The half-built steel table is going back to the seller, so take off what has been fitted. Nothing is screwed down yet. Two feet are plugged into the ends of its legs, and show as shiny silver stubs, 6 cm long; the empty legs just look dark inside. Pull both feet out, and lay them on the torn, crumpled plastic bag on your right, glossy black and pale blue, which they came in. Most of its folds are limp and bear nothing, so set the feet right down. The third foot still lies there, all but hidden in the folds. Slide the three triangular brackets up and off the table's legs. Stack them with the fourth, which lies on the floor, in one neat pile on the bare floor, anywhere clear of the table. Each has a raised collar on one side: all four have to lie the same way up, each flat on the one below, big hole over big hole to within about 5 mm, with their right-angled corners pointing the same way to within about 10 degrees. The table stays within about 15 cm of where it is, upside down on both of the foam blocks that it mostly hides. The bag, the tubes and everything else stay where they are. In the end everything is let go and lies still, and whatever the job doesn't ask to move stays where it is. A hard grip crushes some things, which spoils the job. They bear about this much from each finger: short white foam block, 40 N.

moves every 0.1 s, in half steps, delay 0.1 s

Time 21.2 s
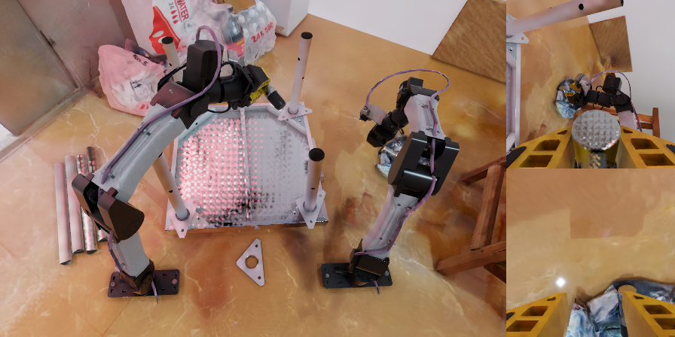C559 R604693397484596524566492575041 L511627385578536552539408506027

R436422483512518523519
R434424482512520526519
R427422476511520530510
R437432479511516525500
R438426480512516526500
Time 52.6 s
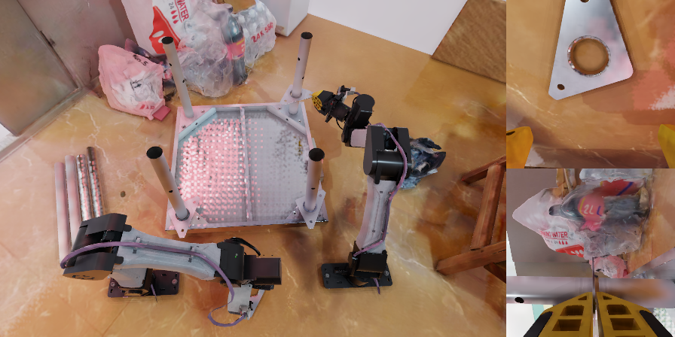C559 R557684433426497567501600506002 L498710290517598512402516512093

R501356498509502508499 L509482523490458481500
R500354497511500509499 L508482522490460481500
R501356496509502508499 L511482522488460480500
R502358494509502508499 L511482525488460480500
R502358494509502508499 L511482525488460480500
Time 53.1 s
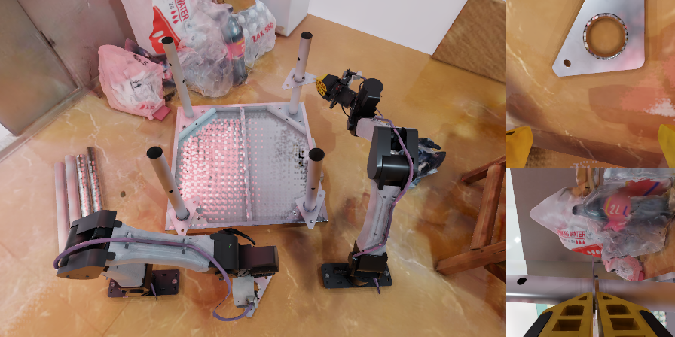C559 R557665434425493566499600509002 L497708295523597512404524487093

R502362494509502508499 L512482523490462481500
R504382493508504506499 L512484517490470484500
R504394493506504508499 L513484516491474485500
R504404493506504508499 L511486515491476485500
R502410491506504508499 L511484515493478486500
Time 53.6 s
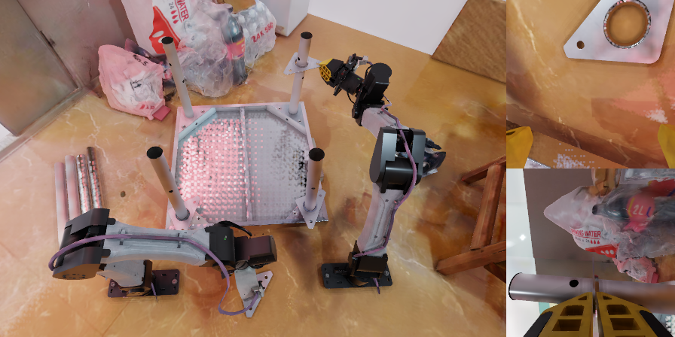C559 R557653434425491565498599512002 L497707298526596513408528472093

R502410491506506508499 L511484512493480486500
R502410491508506506499 L512486510495482488500
R502406491511506506499 L512486510495484488500
R502408491511506506499 L512486510496486486500
R503412490511506506499 L512484510496486486500
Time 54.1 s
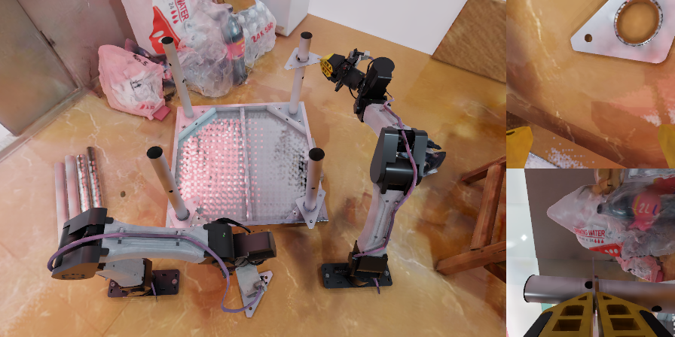C559 R557649435424491565497599511002 L497706299527595513412530464093

R503414490511506506499 L512484510496486486500
R503416490511508506499 L511486509496488489500
R503422490511508506499 L509490508496490489500
R503424490511508506499 L511490506498492490500
R503428490511506506499 L511490506498494490500
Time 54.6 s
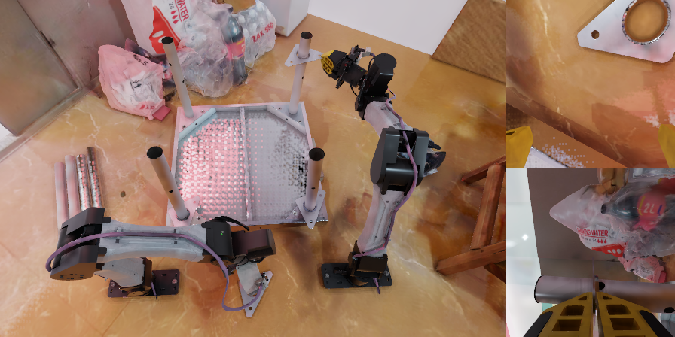C559 R557646435424490565496599511002 L497705300528595513414531460093

R503430490511506506499 L511490506498494490500
R502430491511506506499 L512490505498494490500
R503432490511506506499 L510492503498494493500
R502436491510506503499 L507494501
R504454493509506502499
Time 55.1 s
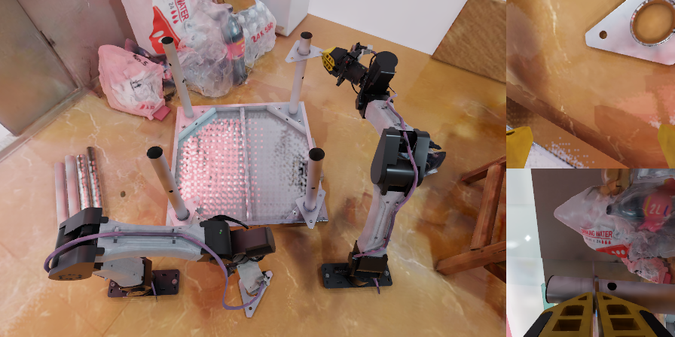C559 R557641434426488566495599513002 L498704301531594513416534457093

R501478496
R502504501
R499514502
R499514502
R499514502
R497514500
R497514500
R497514500
R499514502
R497514500
R499514502
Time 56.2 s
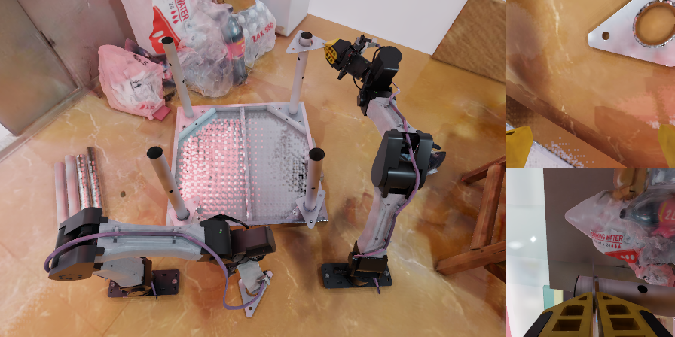C559 R557635434428485567494598517002 L499704301532594513417534456093

R499512502
R499512502
R499512502
R499512502
R499512502
R499510502
R499508502
R499506502
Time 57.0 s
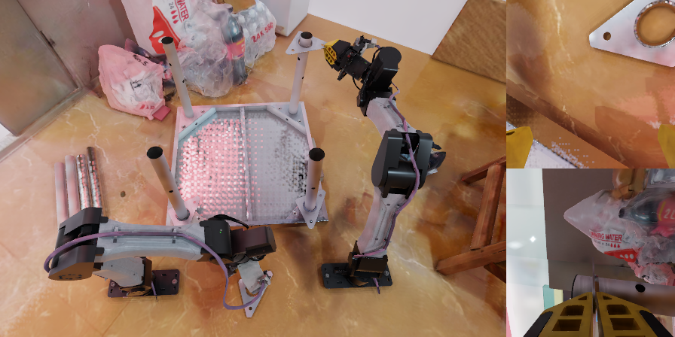C559 R557636433427485567495599516002 L499704301532594513417534456093

R499506502
R502504501
hold
hold
hold
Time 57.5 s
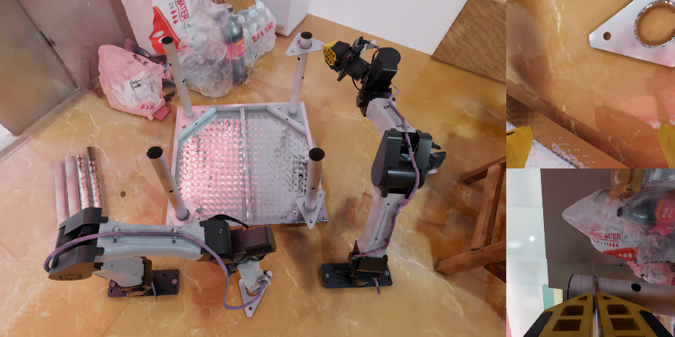C559 R557637434427486567495599516002 L499704301532594513417534456093

hold
R500476500496500499499 L496496507498494496500
R500454500491500495499 L497490516498486493500
R498426496485498493499 L497482526495476488500
R496398489485498490499 L496472530493468484500
R494406485485500490499 L497468529492468481500
R482434462485494490499 L500464528492466478500
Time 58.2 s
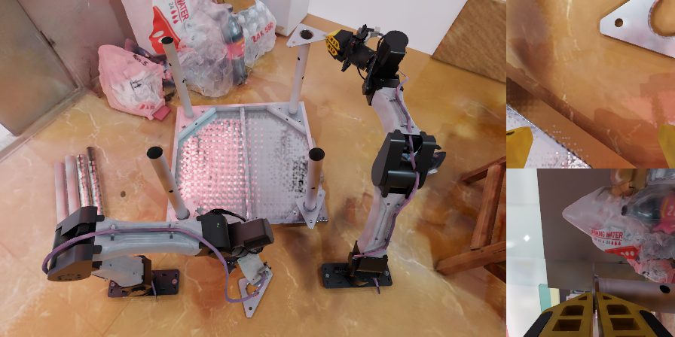C559 R557623433425491565499599513002 L498702306534593516425537445093

R469468443483486489499 L499464530491464477500
R466484441485486490499 L501468527492466478500
R459486424498482490499 L502470525494468479500
R456486409510480488499 L504470524494470479500
R453496399516476487499 L504468529495468478500
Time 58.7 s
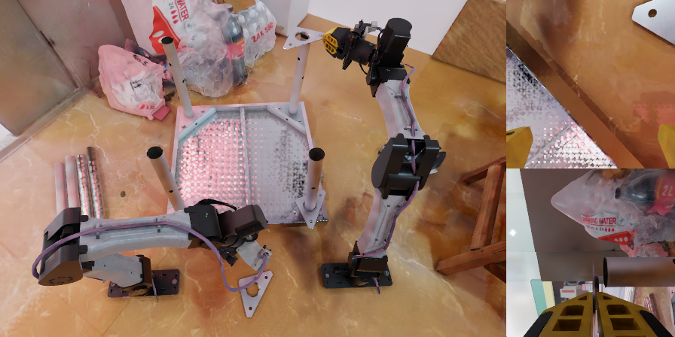C559 R552627426419502559504600503002 L496697311538590520441540430093

R464482421519482490499 L507470524497474479500
R469496430522482489499 L509466523497474479500
R474510437522484489499 L510466526497472479500
R474524431523484488499 L507462532496468476500
R476506441522488489499 L510462526499474479500
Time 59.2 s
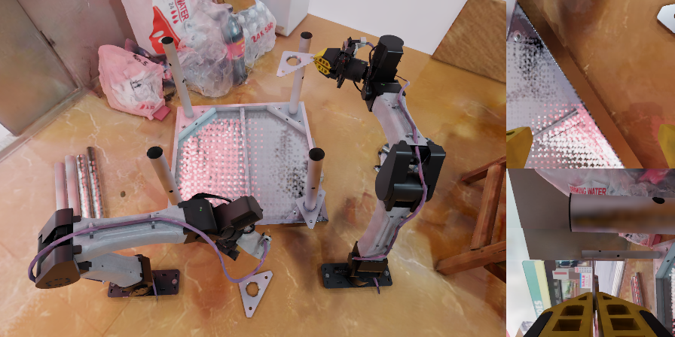C559 R547635417413504549509599507002 L496695315540589523454541421093

R475502443526488490499 L508460528501474477500
R476504441528488492499 L510458532499472476500
R474520437526486490499 L508458538499468476500
R478508448524488493499 L510460532501472477500
R477508450524490493499 L511460530501472477500
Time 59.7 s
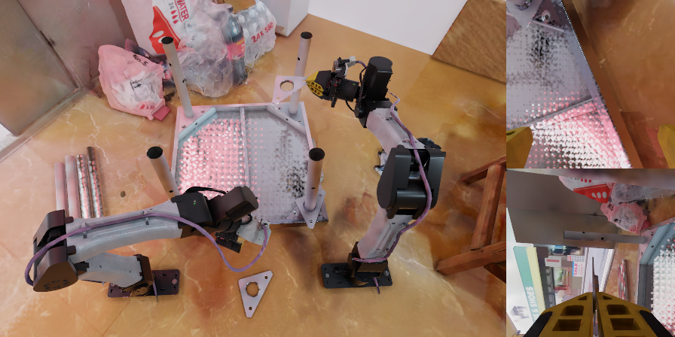C559 R543648408410506542513598512002 L495691319543586527471541414093

R475510446525490492499 L510460532501470477500
R471520437525488492499 L508454540500468474500
R475504448524490493499 L510458535503472477500
R474506447522490495499 L509458536502472476500
R472508443524492493499 L510458535502472476500
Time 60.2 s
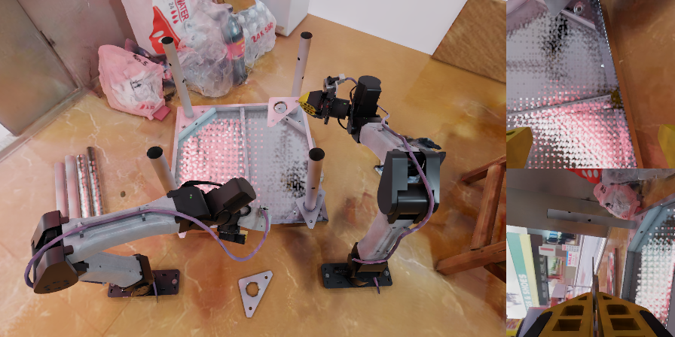C559 R538659400407508536516597519002 L495688324544584532489541409093

R467516434524490493499 L510456542500468474500
R472504446521492497499 L510458535503472477500
R472502449521492497499 L511460537503472477500
R472502443521492497499 L511462540502470476500
R464508431521490497499 L510460547500466474500
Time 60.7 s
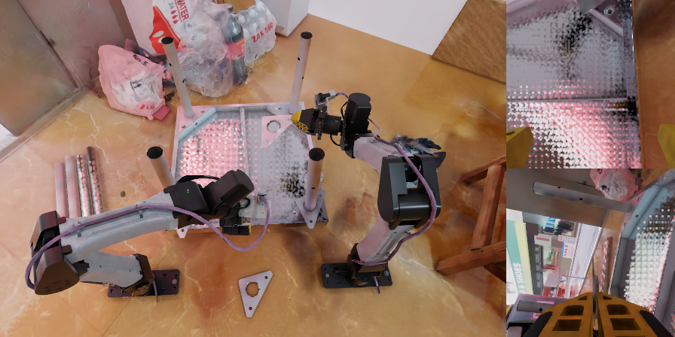C559 R533668391405509531517595524002 L495684328545581537506539408094

R471498445520492498499 L511464540502472478500
R472496446520492498499 L514466540502472478500
R472496443521494499499 L512472541501472480500
R468502429520492498499 L512474549499468479500
R472494443517494498499 L512476541501472480500
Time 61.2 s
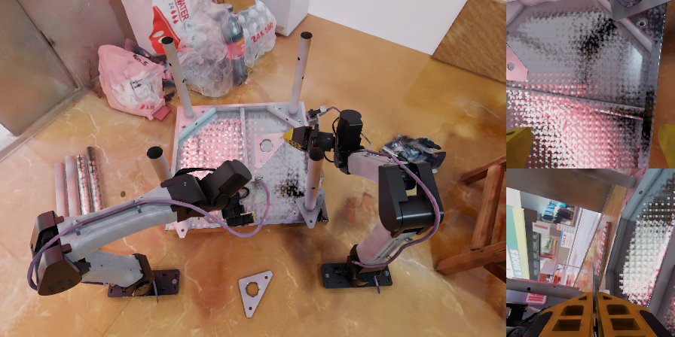C559 R526675378403509524516594530002 L495680334546578543524536410094

R475490451518496500499 L515472551501466477500
R477488452518496500499 L516470562499460473500
R484488463516500500499 L516468578499452470500
R489482478513500500499 L514472577499452470500
R498476499512504502499 L514476561499460473500
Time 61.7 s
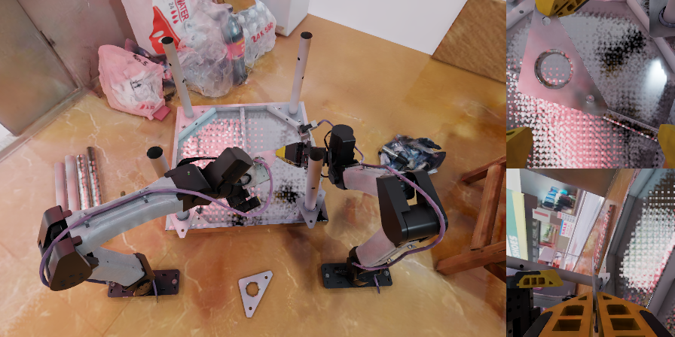C559 R521678367402509517515592536002 L497678345542575550549528417094

R502476504510506500499 L514478553501468477500
R503478503507506501499 L513480547501472480500
R503480503506506499499 L514482546502474481500
R502484501 L512484541503478484500
R502492501 L511484537504480485500
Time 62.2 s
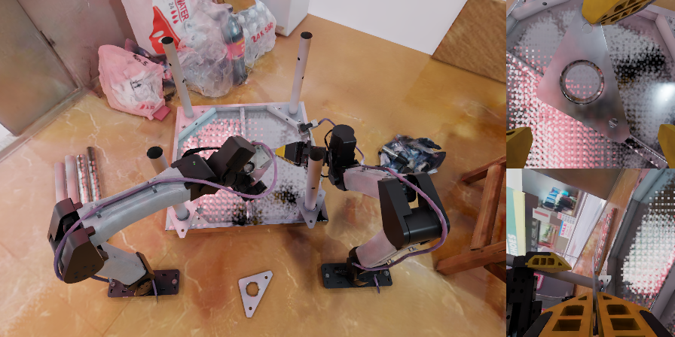C559 R521675368402507520515590540002 L498677351540574554563520425094

L509484536504482485500
R502504501 L510484532506484487500
L510484532506486487500
L511486530505486488500
L510486526506488489500
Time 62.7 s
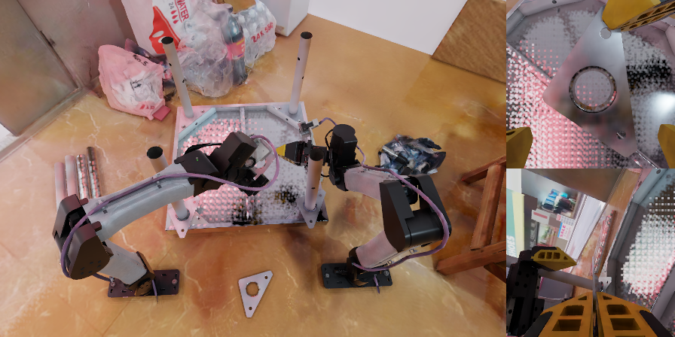C559 R521675368402508521516591539002 L499677354539574556569516430094

L511486522508490491500
L507486516508494494500
L507486516508494494500
L507486516508496494500
L507486516508496494500
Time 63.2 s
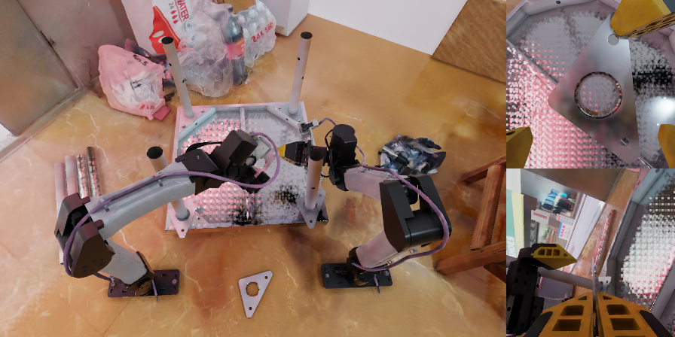C559 R521675368403508521516591539002 L499677355538573556571516431094

L507488514507496495500
L505492509505496497500
L502496507
hold
hold
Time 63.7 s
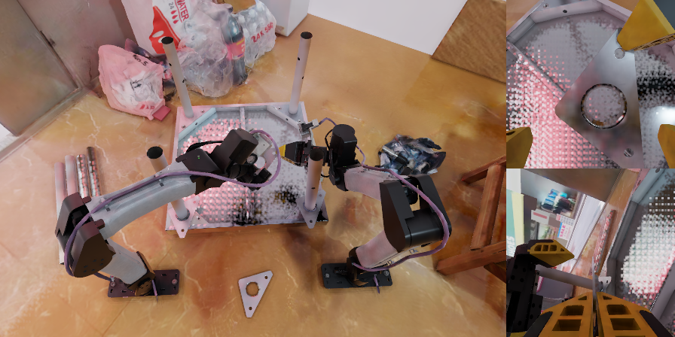C559 R521675368403508521516591539002 L500675357539570560573516434094

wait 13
L503508503497498500500
L506514508
L510520513496494499500
L512518517497492497500
L512512520499492494500
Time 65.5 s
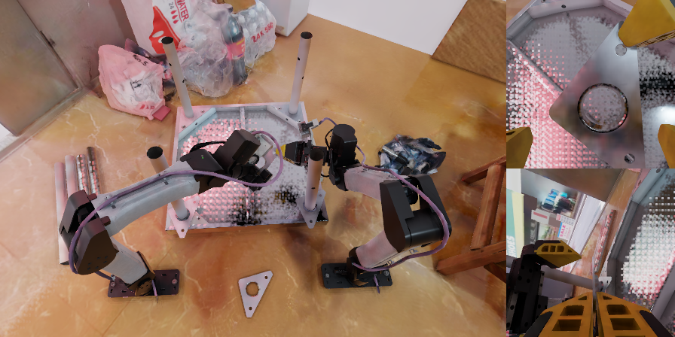C559 R521675368402508520516591539002 L501678358537572559574516434094

L511504522501492493500
L508500522502492494500
L508500522502492494500
L509502520502492494500
L508502519502492494500
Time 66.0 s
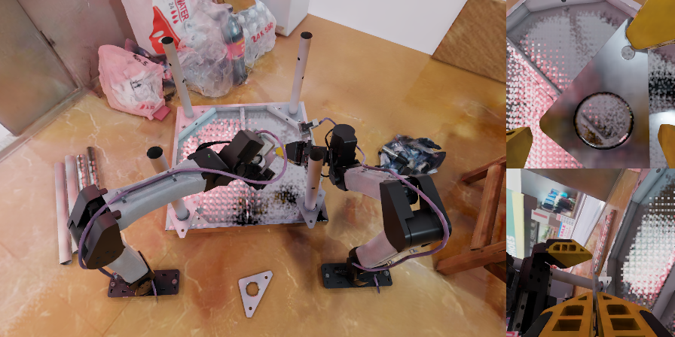C559 R521675368402508520516591539002 L502682360536573558576514436094

L504498517501494496500
L504492514503496497500
L503490513504496495500
L501492508
L499494507
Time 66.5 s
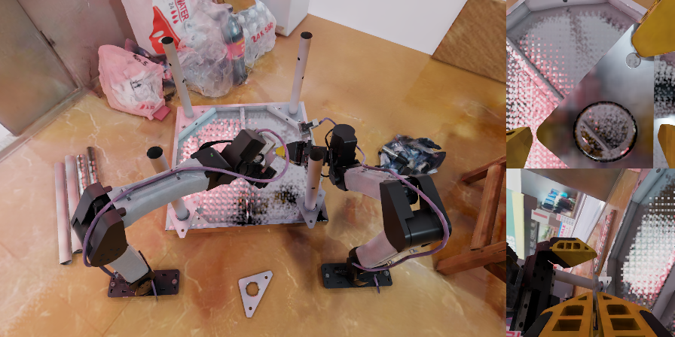C559 R521675368402508520516591539002 L503682361536573559577512438094

L499496507
L498496506
L499498504
hold
hold
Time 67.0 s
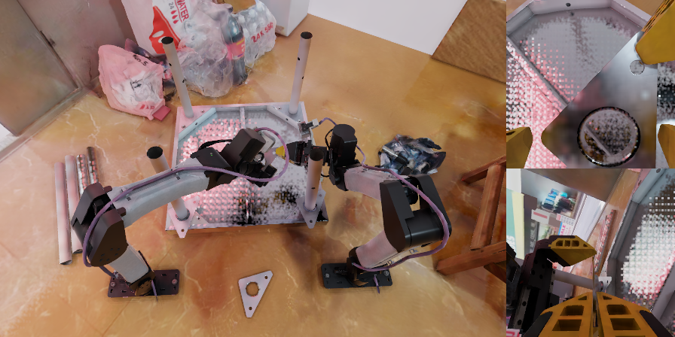C559 R521675368402508520516591539002 L503681362536571560578512439094

hold
hold
L498502499499500502460
L498502499499502502460
L497502500500500503460
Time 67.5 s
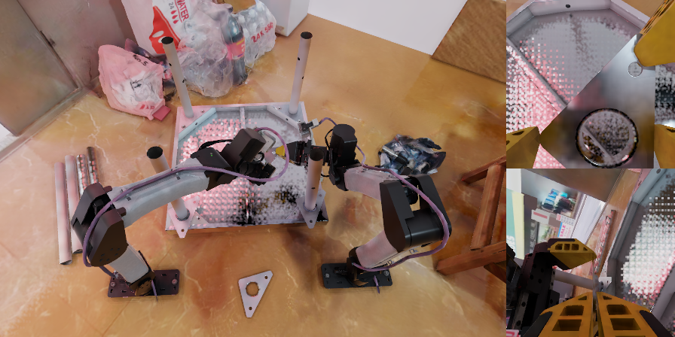C559 R521675368402508520516591539002 L504681362536571560578512439082

L496502499500500503460
L497502500499500502460
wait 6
R500500500500498500526
R500500500500498500526
R500502500500500500519
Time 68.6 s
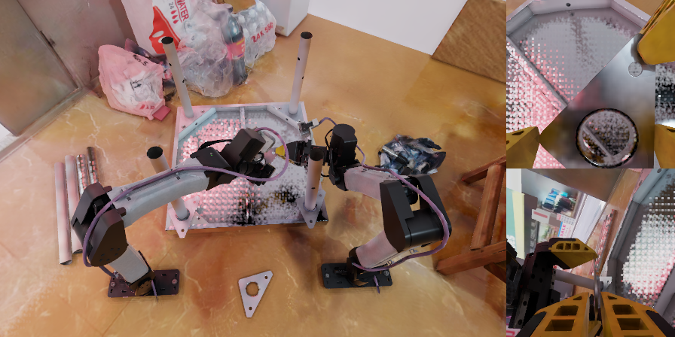C559 R521674368402508519515590540026 L502682362535572560578512439082

R500506500 L507494498
R500508500 L510492498
R500508500 L511492499
R502508501 L510492500
R502508501 L507492501
R502508501 L507492501
R524506496 L491498495500500497490
R549504491 L473504486498498499490
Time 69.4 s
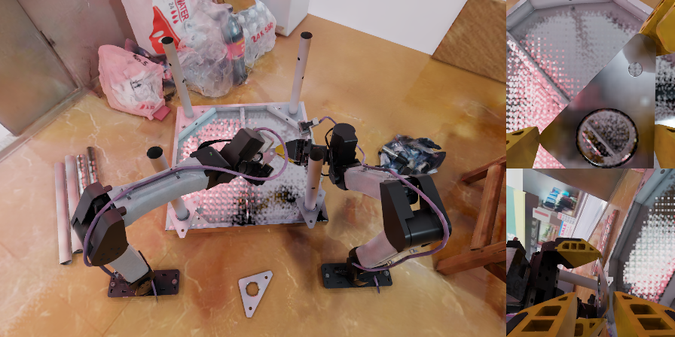C559 R521674368402507520515590541027 L502682362534573560579513439082

R556504486 L472516456492494501490
R548504483 L473524426483492502490
R531508479494492501500 L478520423483490502490
R517512480492492501500 L481526409479488503490
R508512484492492501500 L476534410479486506490
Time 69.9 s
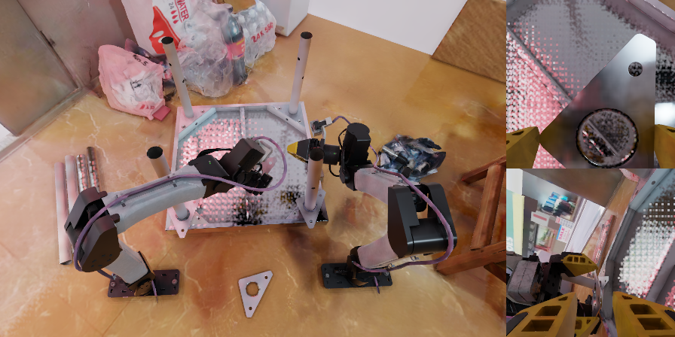C559 R530673368403507523516589542027 L501685354534576556579509440082

R503510484493494499500 L472540405480482509490
R501508486494494501500 L469532425484484507490
R502506488494496501500 L467530426485484509490
R502506491494496501500 L467530424486484507490
R502506491494498501500 L468534414487484510490
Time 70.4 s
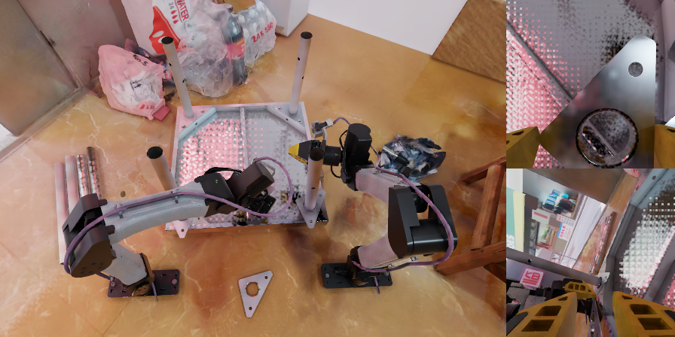C559 R530673367402507521516590541027 L502690338530581550582505443082

R502504494 L469530428488486508490
R501504496 L466530431490486510490
L465532429490486510490
L464534418491486511490
L465528432492488509490
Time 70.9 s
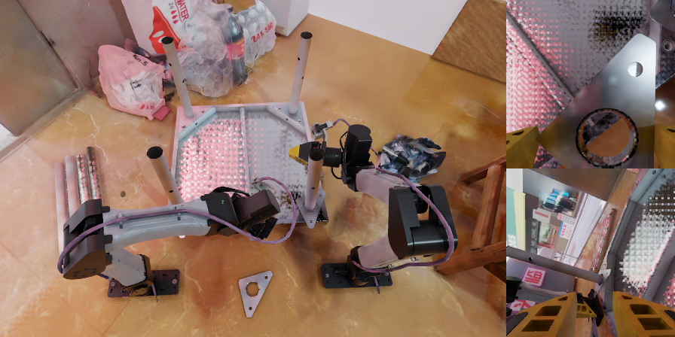C559 R530674366402508520515590540027 L502696321526585545584503445082

L464530437492488509490
L463532435494486511490
L463538425494488511490
L464534437495490512490
L462538443494488513490
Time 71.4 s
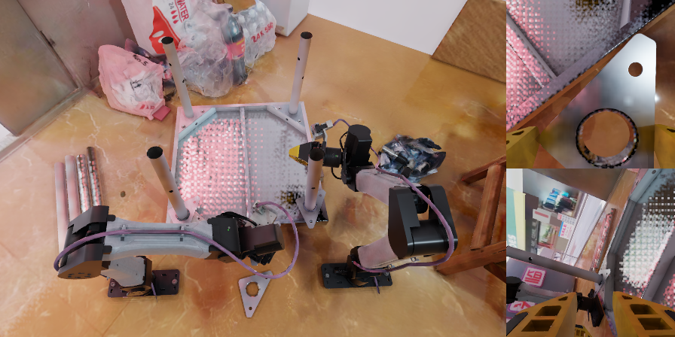C559 R531674366402508520515591540027 L503700305527587541584500446082

L462542443494488513490
L461552431494488516490
L459550443496492517490
L456550446495490519490
L456552446495490519490
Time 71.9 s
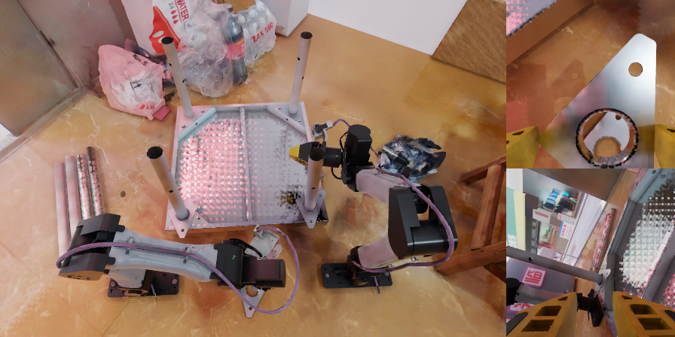C559 R531674366402508520515591540027 L503705293526589537585497447082

L454556439495490519490
L454550452495492519490
L456550469496492517490
L460550480496492517490
L460554483499492517490
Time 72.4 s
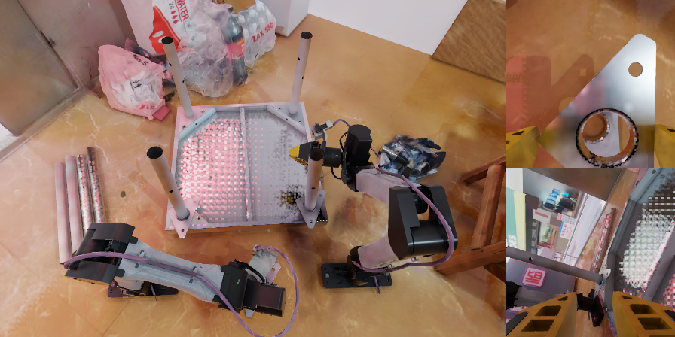C559 R531674366402508520515591539027 L502711282523591534586497450082

L461552481499494517490
L465538489499496514490
L467534499500496513490
L466532506500496513490
L464538506501498514490
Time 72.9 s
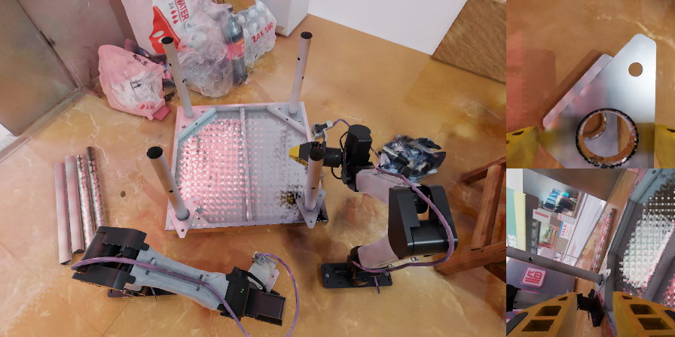C559 R531674366402508520515591540027 L502716278522592533587497451082

L464538506503498515490
L464538506503498515490
L465538508503498515490
L464532509501498514490
L462526508501498514490
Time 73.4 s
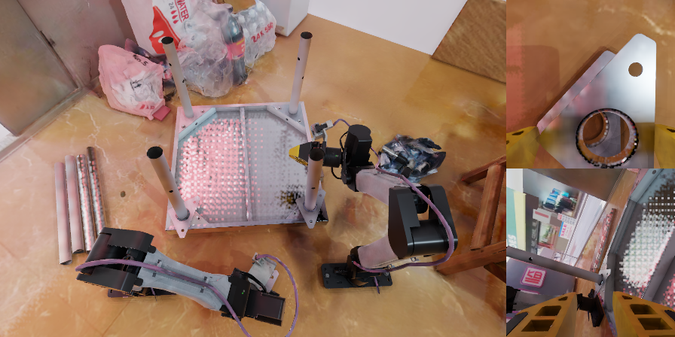C559 R531674366402508520515591540027 L502720278522592533587497451082

L464520506501500514490
L464518506503500515490
L464518506503500515490
L462518508503498515490
L465516508503498515490
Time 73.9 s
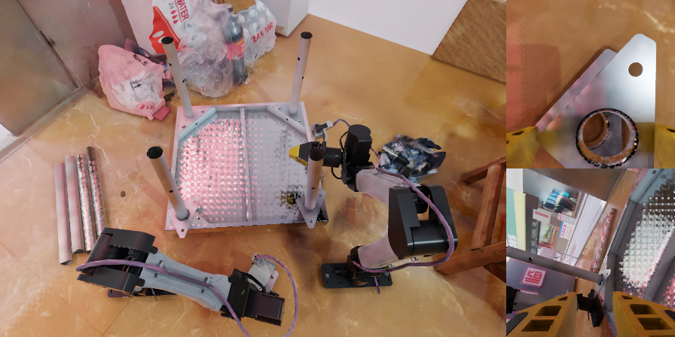C559 R531674366402508520515591540027 L501721278521592533587498451082

L472510505503498513490
L482506503501500508490
L489502501
L494500501
hold
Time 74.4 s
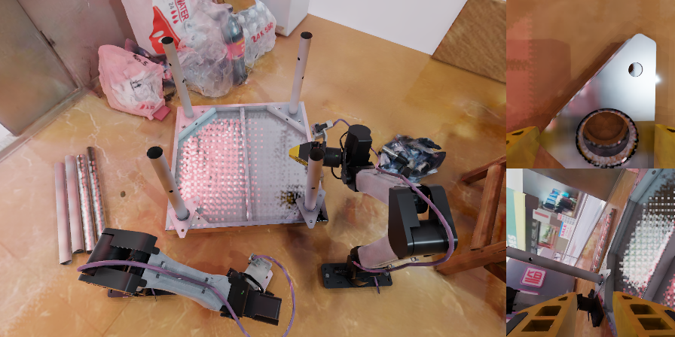C559 R531674366402508520515591540027 L497723279516593534587503451082

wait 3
L504502501
L504506501
L506512502
L507518501500500497490
L507516501
L509510502
L510504500
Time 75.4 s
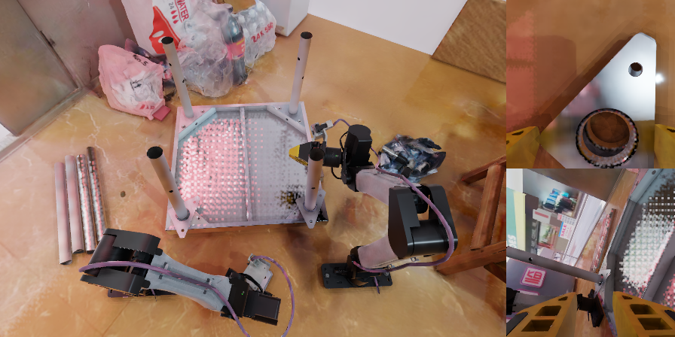C559 R531674366402508520515591540027 L496725279515593534587504451082

L510502500
L509502502
L507502501
L506502502
L503504503
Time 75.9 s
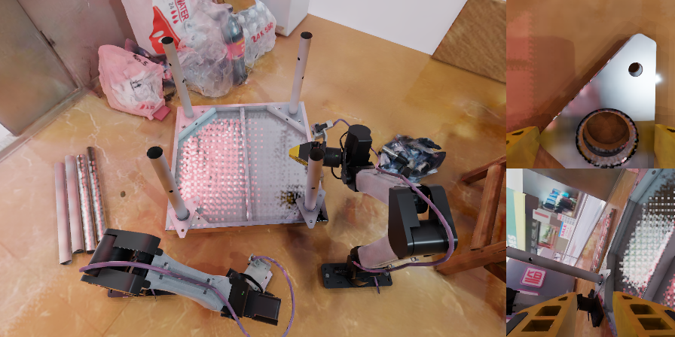C559 R531674366402508520515591540027 L497725279516593534587503451082

L503502503
hold
hold
hold
hold
L500500500501500498514
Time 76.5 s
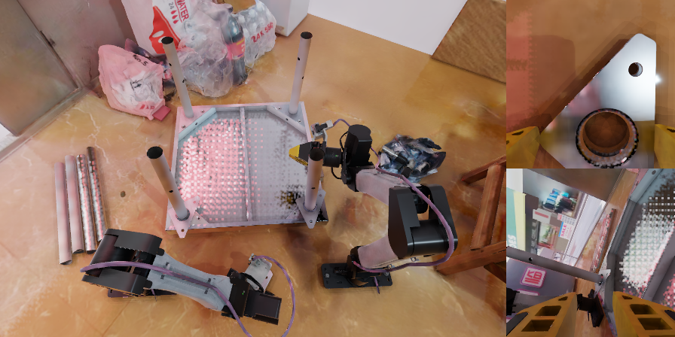C559 R531674366402508520515591540027 L498725279516593534587503451082

L500500500501500498513
L500500500500500500512
hold
hold
hold
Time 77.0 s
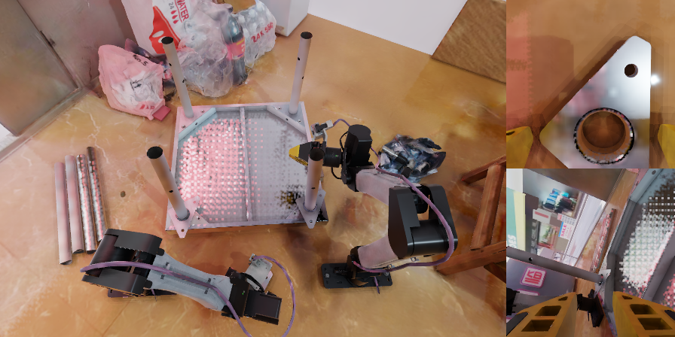C559 R531674366402508520515591540027 L498725279517593533587502451094

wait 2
L500482500
L500464500
L500432503501502498500
L507400504503504497500
L520398517509512495500
L526414532518520497500
L529444550530528501500
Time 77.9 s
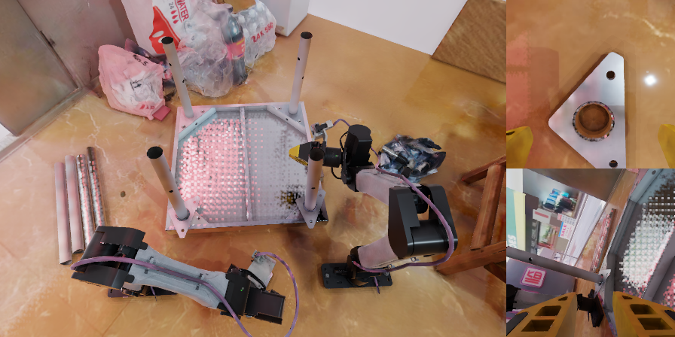C559 R531674366402508520515591540027 L501714280520592534586500449094

L535460558537534505500
L548462561543538502500
L558464561544540500500
L564466561547540500500
L570464560548540498500
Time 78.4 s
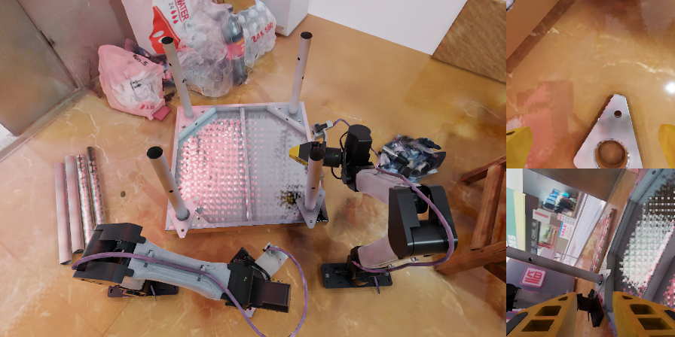C559 R531674366402508520515591540027 L506709290525584548574516434094

L572462557550538500460
L573460556551538498460
L572460554552536499475
L572458554552534499495
L566460552554530501500
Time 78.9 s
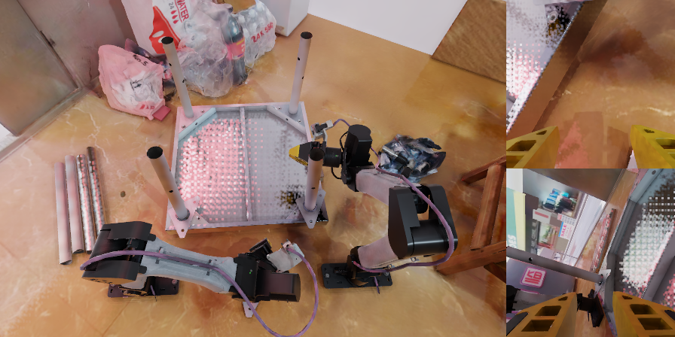C559 R531674366402508520515591540027 L517704302537568563554539426050

L561464548556528505500
L558462543556526505500
L555460540556524505500
L553456536557522503500
L550456534557520503500
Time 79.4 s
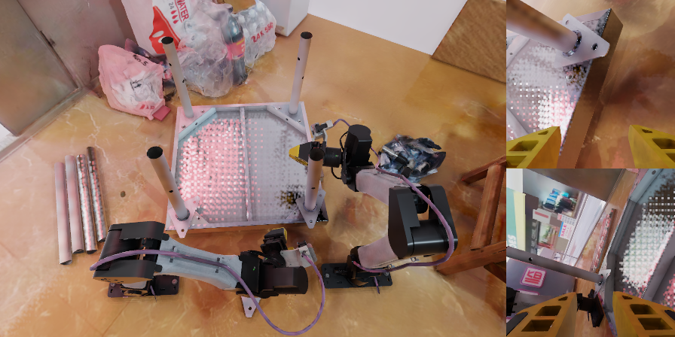C559 R531674366402508520515591540027 L525701311546549574537565434050

L548454527556518505500
L545452524556516505500
L542450519556514505500
L537450512556512507500
L532450505555510509500
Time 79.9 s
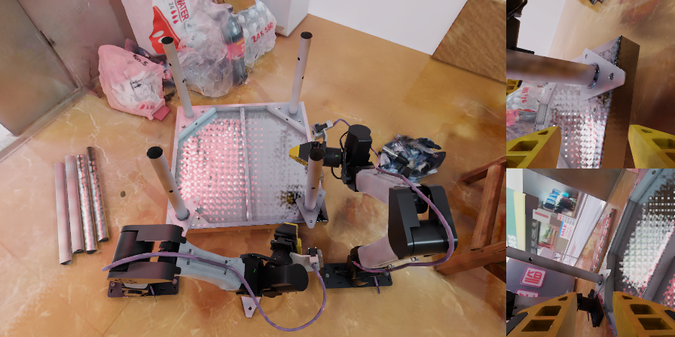C559 R531674366402508520515591540027 L531698315551531580523585453050

L527448502555510509500
L524450493552508509500
L520452488551508511500
L517456483548506514500
L513458477548506514500
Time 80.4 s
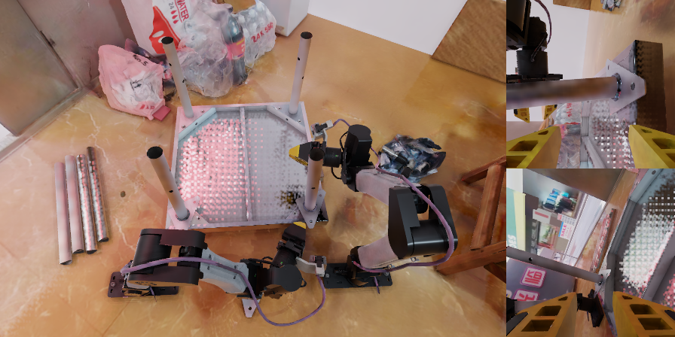C559 R531674366402508520515591540027 L534694317553510584504599485050

L509462479533506507500
L506466487521504499500
L504466493509502492500
L505472494505502488500
L506478492502504488500
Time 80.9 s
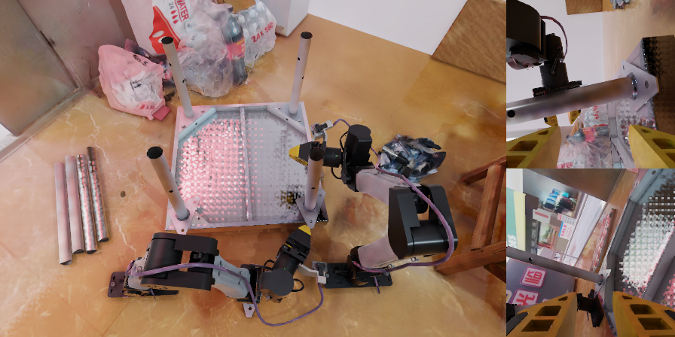C559 R531674366402508520515591540027 L535691315554503584495600500050

L506482492500504487500
L506486492499504489500
L506492492499504492500
L505496494
L503500497
